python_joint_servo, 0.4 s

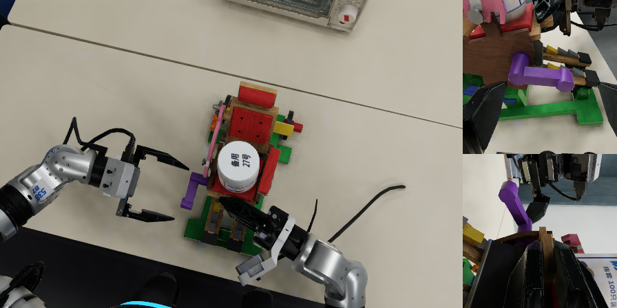R joints -20 -27 2 -10 -36 -59 28, 241 -9 141, 30 95 -1, 0 1 100, 8. L joints -61 82 -73 -1 -65 -29 -54, 242 75 120, -1 -96 -26, -98 6 -19, 77. Camera 143 -40 808, 25 6 -97, 23 -97 0
right.servo_j([-0.352, -0.470, 0.037, -0.182, -0.632, -1.027, 0.483])
right.gripper.move(0.008)
left.servo_j([-1.060, 1.440, -1.277, -0.025, -1.132, -0.512, -0.944])
left.gripper.move(0.077)

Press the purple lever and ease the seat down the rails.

right.servo_j([-0.302, -0.453, 0.030, -0.217, -0.660, -1.040, 0.472])
right.gripper.move(0.000)
left.servo_j([-1.063, 1.439, -1.273, -0.015, -1.140, -0.509, -0.930])
left.gripper.move(0.078)
